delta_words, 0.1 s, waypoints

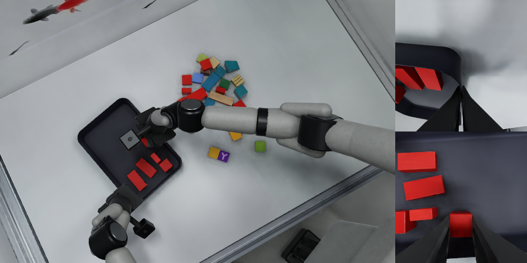R -149 1002 155, -39 87 -32, -62 1 78, 28. L -214 1006 4, -13 93 35, -74 15 -66, 2. Camera 1041, 0 98 18, 100 0 0

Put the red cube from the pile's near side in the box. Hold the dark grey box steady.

R left 1 down 8 away 1 tipleft 1 close 6 L right 0 tipaway 0 close 2
